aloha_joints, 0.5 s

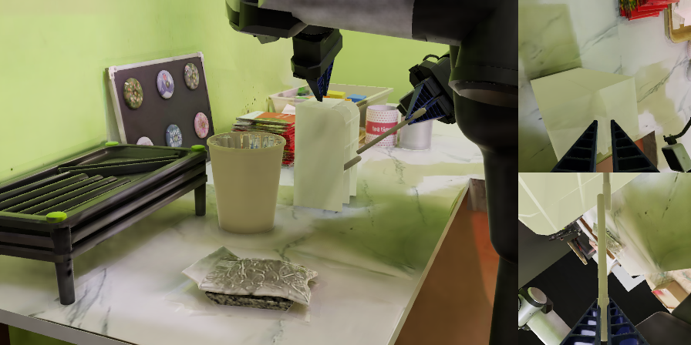R joints 56 -77 -34 -134 -154 51 -70, 200 -182 171, 32 86 -40, -60 -14 -79, 8. L joints -103 31 -63 -90 90 67 7, 364 -173 203, 18 -50 -85, -8 -86 50, 15. Camera -77 886 383, 45 -85 -28, -88 -47 1
[-1.802, 0.544, -1.103, -1.568, 1.577, 1.176, 0.115, 0.15, 0.978, -1.346, -0.594, -2.333, -2.694, 0.883, -1.216, 0.08]

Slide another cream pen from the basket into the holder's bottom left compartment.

[-1.800, 0.540, -1.108, -1.566, 1.580, 1.181, 0.118, 0.14, 0.466, -1.502, -0.040, -2.135, -2.757, 0.761, -1.318, 0.00]
